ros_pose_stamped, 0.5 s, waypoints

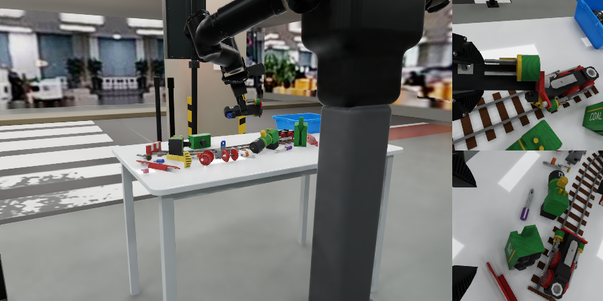R 378 -264 204, 18 50 -85, 58 -75 -32, 90. L 562 44 176, 37 -46 -81, -84 21 -50, 29. Camera -729 828 344, 86 -46 -23, -47 -88 0
right_pose: {position: {x: 0.3782, y: -0.2636, z: 0.2040}, orientation: {x: -0.921, y: -0.275, z: -0.165, w: 0.220}}
right_gripper: {position: 0.0900}
left_pose: {position: {x: 0.5618, y: 0.0438, z: 0.1759}, orientation: {x: -0.548, y: 0.777, z: -0.310, w: 0.018}}
left_gripper: {position: 0.0292}

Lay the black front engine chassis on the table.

right_pose: {position: {x: 0.4012, y: -0.1396, z: 0.2036}, orientation: {x: -0.812, y: -0.435, z: -0.094, w: 0.378}}
right_gripper: {position: 0.0892}
left_pose: {position: {x: 0.4607, y: -0.0239, z: 0.1753}, orientation: {x: -0.380, y: 0.830, z: -0.368, w: 0.177}}
left_gripper: {position: 0.0000}
